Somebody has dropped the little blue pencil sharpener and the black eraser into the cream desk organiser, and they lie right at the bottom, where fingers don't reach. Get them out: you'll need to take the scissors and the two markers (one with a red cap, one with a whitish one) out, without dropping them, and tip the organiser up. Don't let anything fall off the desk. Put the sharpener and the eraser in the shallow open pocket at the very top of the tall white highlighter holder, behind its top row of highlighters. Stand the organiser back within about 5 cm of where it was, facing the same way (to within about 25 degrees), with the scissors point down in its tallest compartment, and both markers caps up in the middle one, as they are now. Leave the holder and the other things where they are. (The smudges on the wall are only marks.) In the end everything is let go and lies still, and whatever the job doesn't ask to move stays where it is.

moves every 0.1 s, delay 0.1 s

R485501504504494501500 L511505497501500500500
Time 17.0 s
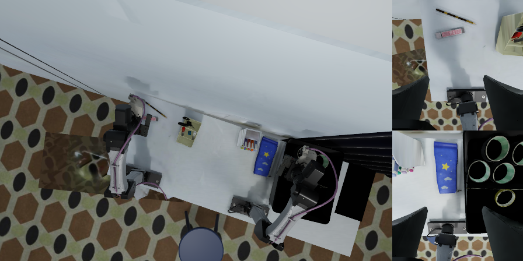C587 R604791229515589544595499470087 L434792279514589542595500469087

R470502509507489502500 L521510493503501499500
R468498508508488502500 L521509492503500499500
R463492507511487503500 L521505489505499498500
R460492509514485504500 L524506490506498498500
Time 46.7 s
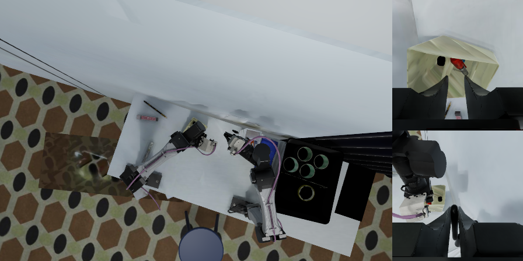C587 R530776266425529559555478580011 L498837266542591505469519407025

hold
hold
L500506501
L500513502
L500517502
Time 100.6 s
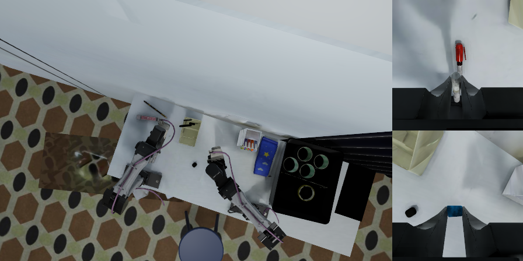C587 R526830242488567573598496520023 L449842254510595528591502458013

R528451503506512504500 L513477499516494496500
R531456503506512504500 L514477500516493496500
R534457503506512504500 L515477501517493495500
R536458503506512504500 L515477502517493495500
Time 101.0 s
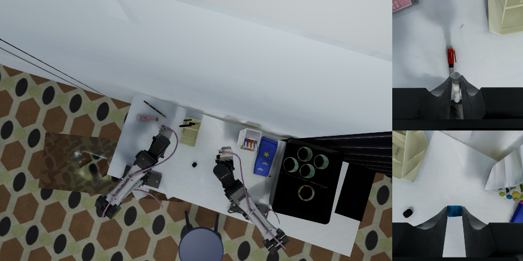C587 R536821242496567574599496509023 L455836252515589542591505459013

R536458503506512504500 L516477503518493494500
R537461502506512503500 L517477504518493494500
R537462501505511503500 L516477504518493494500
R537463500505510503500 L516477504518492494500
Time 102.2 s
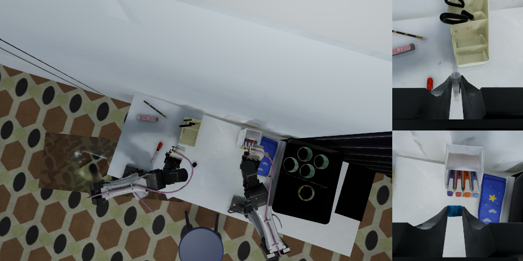C587 R561805244514565574599497484023 L477822249526555580593509464013

R500487497504500501500 L509479505514494495500
R500492498 L507479505512494495500
R500497499 L508480505511495495500
L510480504511496494500
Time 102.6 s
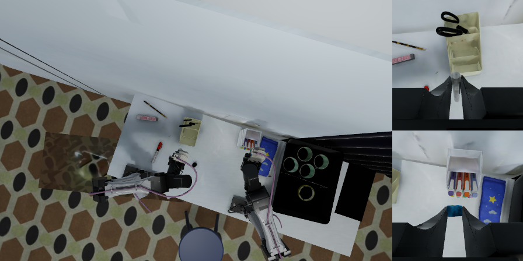C587 R561801244513563577599500484023 L481819249526544586594510467013

L508480503510497495500
L506482503509497496500
L505484502509497497500
L505485502509497498500
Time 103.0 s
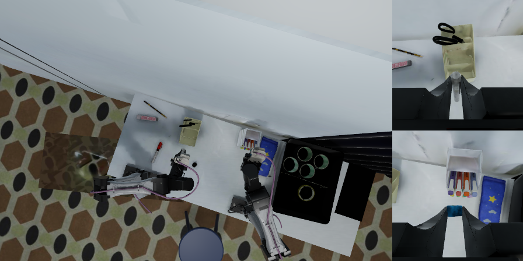C587 R561801244513563577599499484023 L485815249527535590595507468013

L504487502508497499500
L501489503506497500500
L499490503505498500500
L499490502504498499500
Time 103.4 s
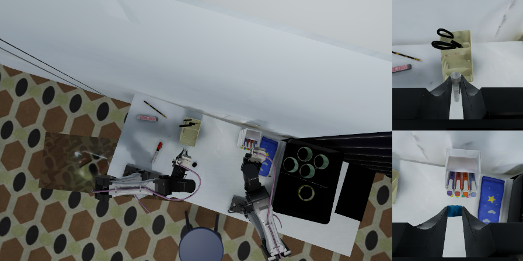C587 R561801244514563577599499483023 L486814249527531591595507470013

L498492502503499500500
L498493501
L498493501
L499493501
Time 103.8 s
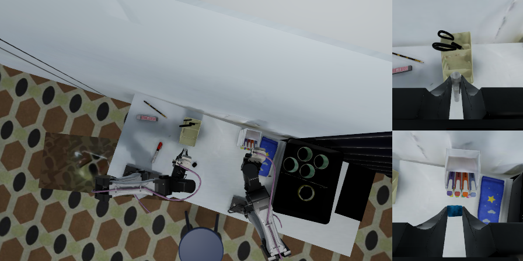C587 R561801244514563577599499483023 L486813249526529592595508470013

L499494501
L500495501
L500495500
L501496500
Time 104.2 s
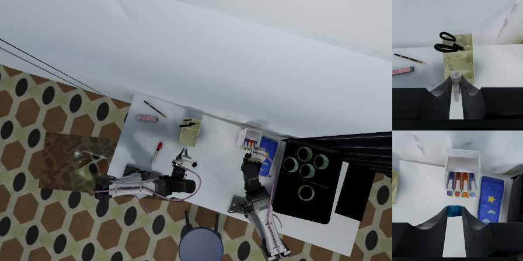C587 R561801244514563577599499483023 L486813249526528592595509471013

L501496500
L501497500
hold
hold
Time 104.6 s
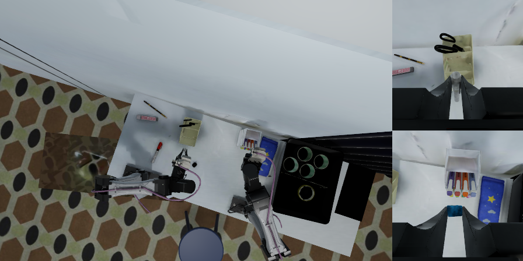C587 R561801244514563577599499483023 L486812249526528592595508471013

hold
hold
R501503507 L507500513
R503504514 L514499526
R504505520500501500500 L516503535499500504500
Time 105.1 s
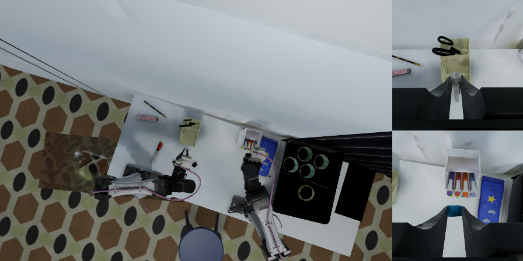C587 R561802245514563576598499483023 L489808253526525593596500473013

R504505523 L517511536499502509500
R504504524 L521513536498504509500
R504504523500499500500 L523510535498505508500
R504505526 L520511533497505507500
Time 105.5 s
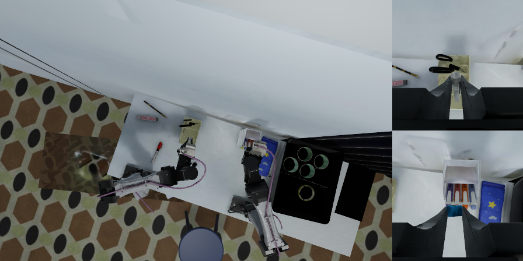C587 R563804251516563576598499480023 L493809264522525594597503476013

R505505530500499500500 L518514531497505505500
R505507531 L513524520498505504500
R505508529500499500500 L509532509498505503500
R503509523 L504546499497505504500
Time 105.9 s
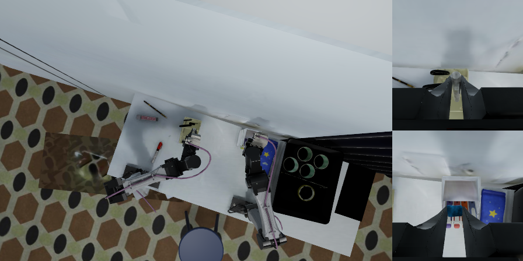C587 R565806261518563575597499477023 L499810274524524594597503475013

R503509518 L497561495496503507500
R502507512 L496557495496503507500
R501508510 L496556493496502506500
R501511509 L496556492497502505500
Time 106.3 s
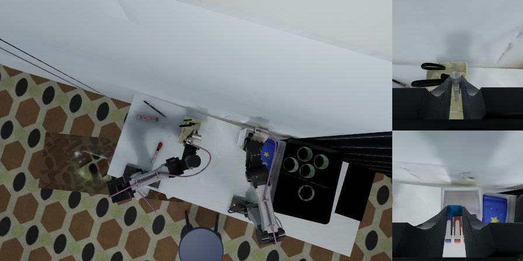C587 R566808266518562576597499477023 L498822274524524594596504474013

R501512507 L495550492497502505500
R502517505 L493547492496501506500
R502521505497498500500 L493541493497501504500
R502522503496498500500 L494534494497501503500
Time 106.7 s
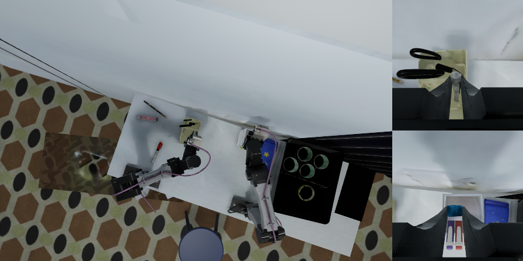C587 R566807268518560578597501477023 L499831272525525593596506473013

R501522500495498499500 L492528495497500504500
R501519498496498499500 L493520496498500503500
R501516498497498499500 L494518496498500502500
R501517498496498499500 L494518496498500503500
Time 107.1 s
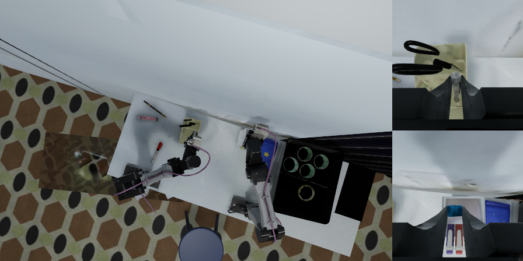C587 R566809269518561577597501477023 L499834272525526593596506473013

R501515498496498499500 L493519496497500504500
R501512498497498500514 L495515497498500503514
R500508499498499500510 L497508498499500501512
R500505500499499500506 L498505499499501501507
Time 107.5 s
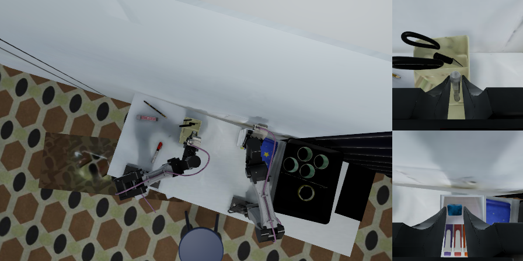C587 R567813268517563576598499478034 L497839271524528593596508473025

hold
hold
hold
R498490489 L499495491
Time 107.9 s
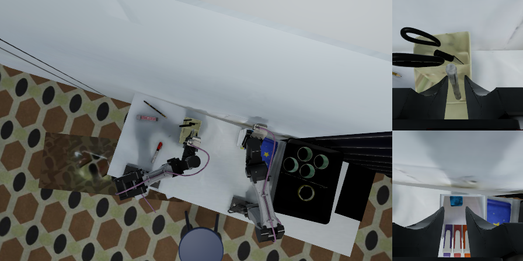C587 R566813269517563576598499479034 L497839271524528593596509473025

R495479478 L496490481
R494469470 L494484474
R491461466506501501500 L490480476500498496500
R490463463508502501500 L486481480499496496500
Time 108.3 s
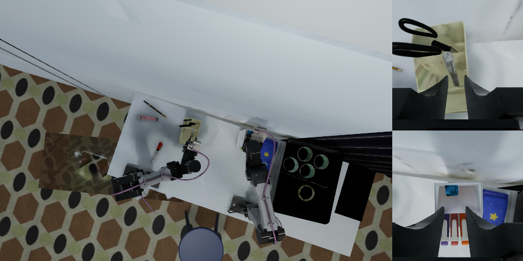C587 R565812260516568572598497481034 L495838263527532591594512468025

R490469460507503501500 L485482482499496496500
R495481469505503501500 L492482489500496494500
R492493470503501501500 L487483491495497494500
R487502467502498500500 L477487490490497497500
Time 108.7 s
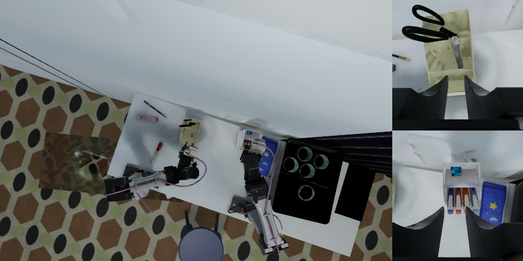C587 R562805250514564575598499482034 L488838257523537590594515470025

R487502469501497500500 L484484491490498494500
R484505474503494501500 L488484490488499491500
R480512478503490501500 L483488489485500493500
R480512482502490500500 L485490491486500494500
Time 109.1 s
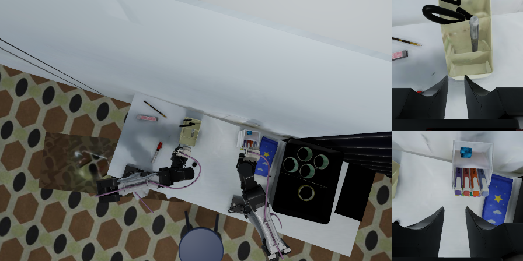C587 R555810241507564576600499492034 L477838253520549585594516469025

R477514485502488501500 L487491493485500493500
R473517487502484501500 L485495493484501496500
R474518486501484501500 L485495494485501497500
R472519485501483500505 L487497495484502497500
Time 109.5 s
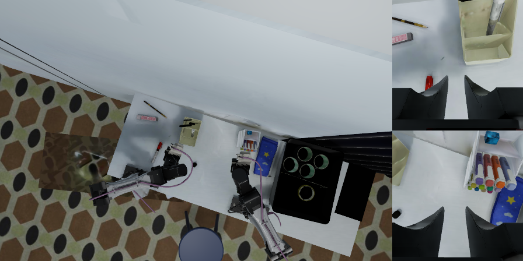C587 R548818238497564576600499505034 L469839251518562576594511469025

R469519486502481501505 L485499496483503499500
R473517486501482501500 L487499496485504499500
R473519485501482500500 L488500497485506499500
R469520485501481501500 L486503499484506500500
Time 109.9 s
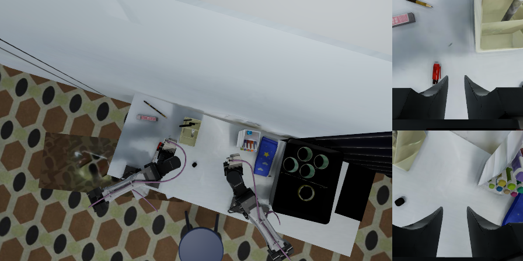C587 R539826235483564575597499523038 L462843250516575565595507469025

R471518485501482501500 L487504499485507501500
R471519485500481500500 L487506498484508501505
R469522485501480500500 L486508499483508502505
R472522486500482500500 L487507499485508501500
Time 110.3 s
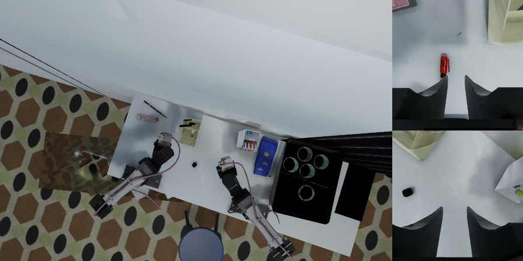C587 R531832232470563572592500538038 L455846251513584552595505469028

R472526483499481499505 L488506500485509501500
R469525484499480499505 L486506501485509500500
R472523484499481499500 L488505502486508500500
R472525483499481499500 L497498503493508498500
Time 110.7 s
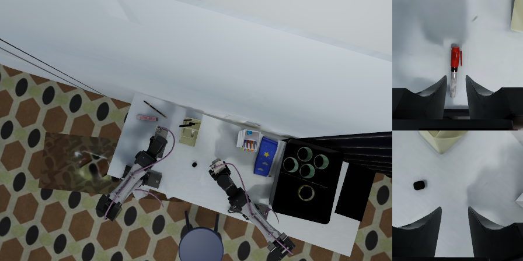C587 R521842228456563564582499557042 L446853250508594533594503467030

R471524484500481500500 L504492504498507497500
R472523484499482499500 L506489505501505497500
R482516487499487499500 L505489506501503497500
R484511489499488500505 L505489506501502498500
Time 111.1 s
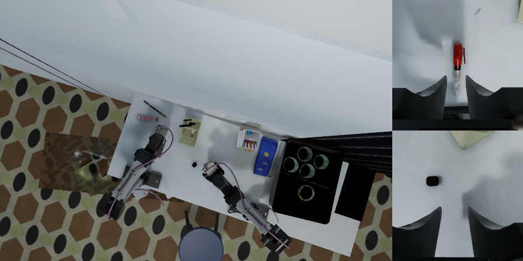C587 R514849225447563557573499568042 L446854250510595530593502463030

R484509490500489501505 L505489506502502498500
R484510489500489500500 L504491505
R486510489499491500500 L502496502
R488507491500492500500 L501497501
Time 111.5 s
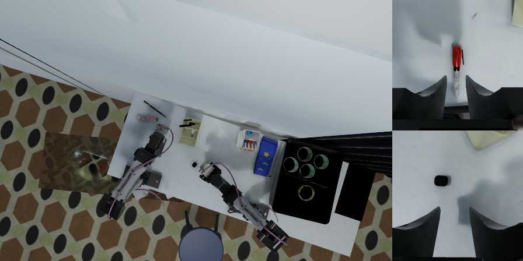C587 R510852223442563552567500575046 L447852251512595530592501462030

R489506492500493500500 L500498501
R490505492500493500500
R490505492499493500500
R490505492499494500500
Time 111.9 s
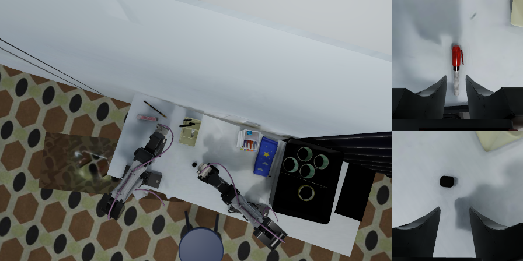C587 R508855222439563548562500579046 L447851251512594531592500461030

R491503493500495500500
R493500494500496501500
R495499496500497501500
R496499496
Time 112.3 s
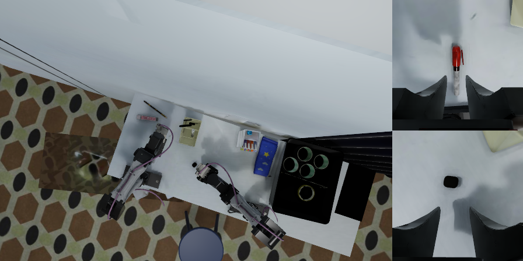C587 R506856221438564546560500580046 L447851251513594531592500461030

R497499496
R497499496
R497499497
R498499498
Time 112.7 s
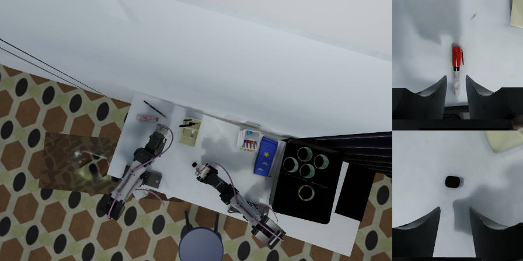C587 R506856221437564545559500581046 L447851251513594531592500461030

R499499499
hold
hold
R493503504501503500500 L501506502493500503500
R486508507501507500500 L501513504486500505500
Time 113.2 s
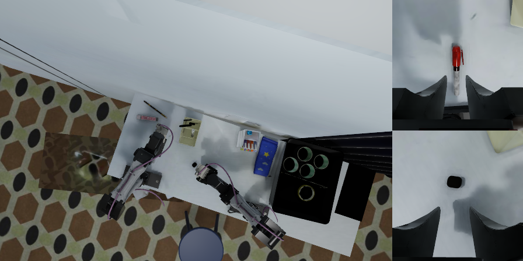C587 R505856221436562545558500582046 L447851251512595530592501462030

R484513511499510499506 L502519505481500507500
R485512516499513499506 L502522502479501508500
R484503521501512502500 L503520503480502507500
R483498521503510503500 L503520504480502507500
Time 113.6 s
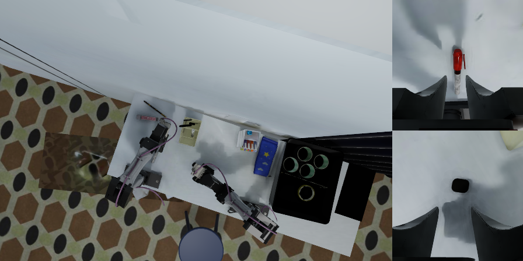C587 R501863220440566546561500580052 L447856253503599511593501462030

R486498519502508502500 L502521503481501507500
R487499518502506502500 L502522502482501506500
R487498518502505502500 L501525498488501504500
R488500517501505502500 L500528496493501502500
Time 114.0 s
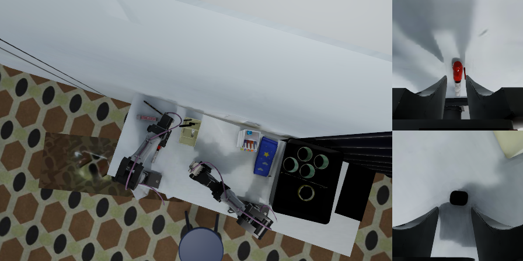C587 R498864224441564549564500577052 L448862256495600492592501461030

R492500514501505501500 L499520494496501501500
R496500510500504500500 L497514491496501501500
R499500508500504500495 L496510488495501501495
R499500508500504500495 L496510488495500501495
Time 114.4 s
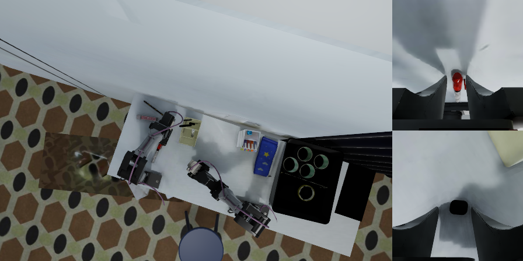C587 R495864225440563550564500577050 L449866257495599490592501461028

R499500508500504500493 L496510488495500501493
R499500508500504500493 L496510488495500502493
R500500507500504500493 L496508490496500501493
R500500504500503500493 L497505493497500501493
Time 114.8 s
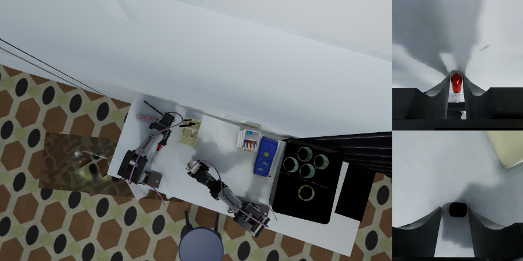C587 R495864226441563551565500576042 L449867256495599488592500461019

R500500502499502500493 L496505493498500502493
R500500501499501500493 L495505494498500502494
R500500500500500500493 L495505494498500503495
R500500499500499500493 L495505494498501503495
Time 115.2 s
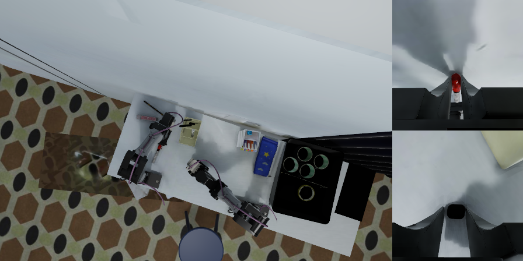C587 R495864227442563552567500574031 L450867256497599488592498461013

R500500499500499500493 L495505494498501503495
R500500499500499500493 L495505494498500503506
R500500499500499500493 L494505494498500503500
R500500499500499500495 L494505494498500503500
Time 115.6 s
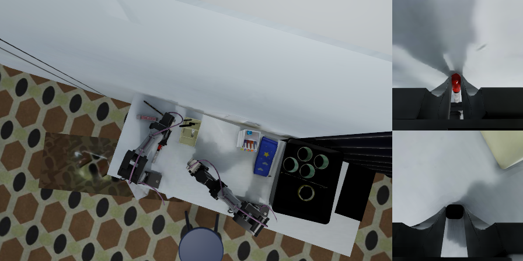C587 R495864227442563552567500574027 L450867256497599488592498461013

R500500499500499500506 L495505494498500503500
R502477499500500500500 L496485494501500502500
R505454500500502500500 L497466494503500501500
R515434503502508502500 L503456497511499497500
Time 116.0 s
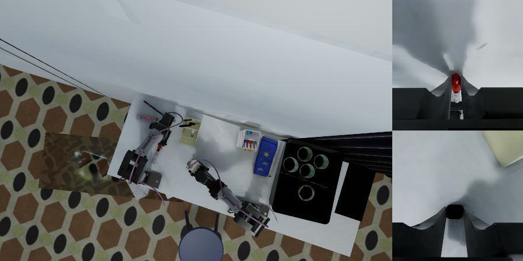C587 R498863225447569549567499574027 L448865253495599484592499461013

R517420512506513507500 L511453508522498493500
R520425516507517508500 L513459509523497493500
R523437516506518507500 L510467503519497495500
R525447514505518505500 L507473500516496496500
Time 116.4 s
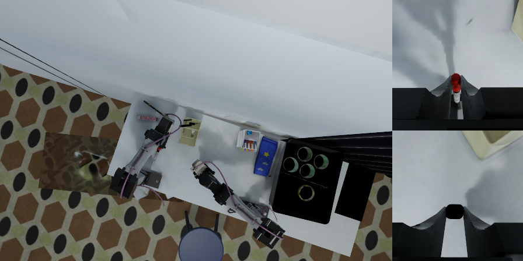C587 R505844225452568555575499566027 L452852255504600506592498462013

R518459513505514505500 L503481498511496498500
R518456514506514505500 L503480499512496497500
R523456512505515504500 L504479499513496497500
R528450512506517505500 L506475499516496496500
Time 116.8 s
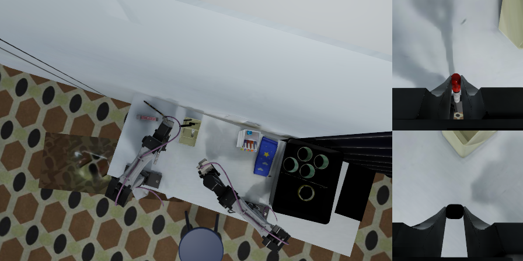C587 R512836226460569560582498557027 L453846254508598517593498463013

R519456513507514506500 L505479501513496497500
R522459514507514505500 L505481501513496497500
R528462513505516503500 L506480501515495496500
R535459514505518503500 L507476502518495494500
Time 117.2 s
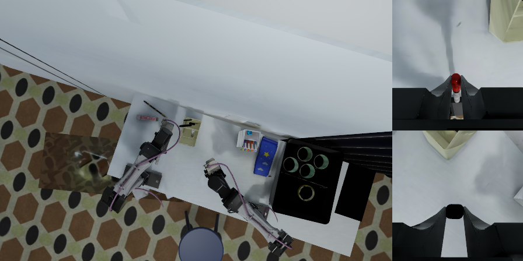C587 R520827228468569566589497546027 L456841253512595529593499464013

R536456516507519505500 L508474503519495494500
R539460517507520505500 L508475503518494494500
R540464516506519504500 L507477502518494494500
R541467516506519503500 L507477503518493494500
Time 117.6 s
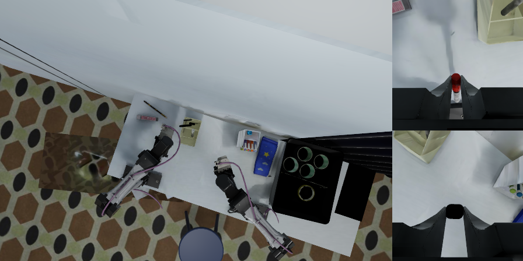C587 R532819232481567571596498528027 L460835253519587545593498464013

R542468516506519503500 L507476503518493494500
R543468515506519503500 L507477504519493493500
R543469515506519502500 L506477504519492493500
R543469514506519502500 L505477503519492493500
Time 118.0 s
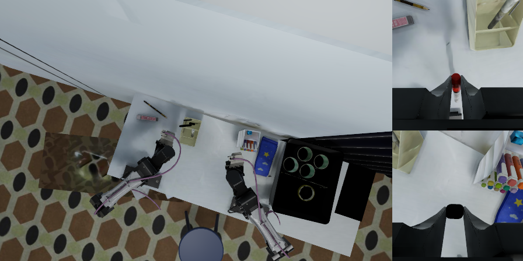C587 R545813237494567574600498509027 L464829252524577559594498465013

R543469514506519501500 L506477504519492493500
R543470514505519501500 L505477505519492492500
R542473514505518501500 L504477505519491492500
R538477512504516500500 L503478505517492493500
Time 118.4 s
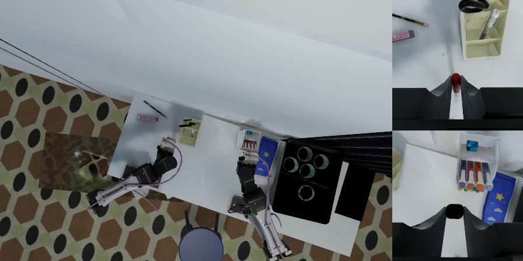C587 R559806241508565575599499490027 L468824252527565571594497466013

R530481509503513500500 L501480505515492494500
R518485506503508500500 L502478505516492493500
R510489503504505500500 L504477504518493492500
R506491501503503500500 L504476504518493491500
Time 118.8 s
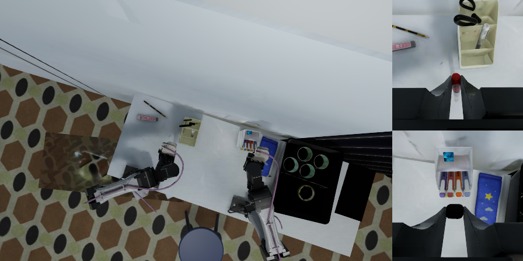C587 R565804243515565574598499481027 L472820252529553580595497468013

R505491501503503500500 L498481505514493493500
R505491501503503500500 L497482505512493494500
R505491501503503500500 L498482504511494494500
R505492501503502500500 L500482502511495494500
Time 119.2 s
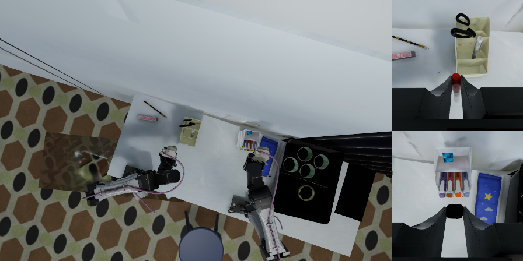C587 R565803243516565575598499480027 L473817252529542586595496470013

R504494500 L500483502511495495500
R502495499 L500484502511495495500
R500495499 L499484502511495495500
R500496499 L497488502508495497500
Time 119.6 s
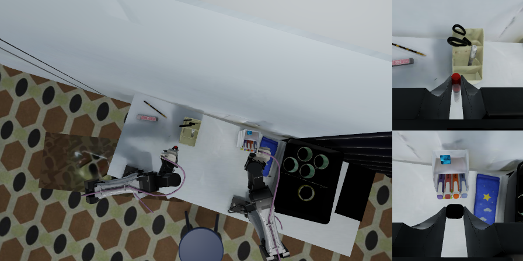C587 R566802243517564575598499479027 L476814252530533590595493471013

R500497500 L495490502506496498500
L495492502504497498500
L496492501503498498500
L496493501503498499500
